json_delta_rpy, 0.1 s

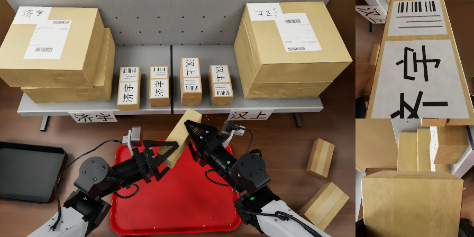R 296 -31 244, 72 69 -1, -1 0 -100, 62. L 232 7 243, 42 -91 -1, 2 0 100, 93. Camera 51 0 784, 46 -1 -89, 1 -100 1

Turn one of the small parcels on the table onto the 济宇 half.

{"right": {"grip": 0.23}, "left": {"position": {"x": 0.3, "y": 1.2, "z": -0.2}, "rotation": {"roll": 0.3, "pitch": 0.1, "yaw": 0.1}}}
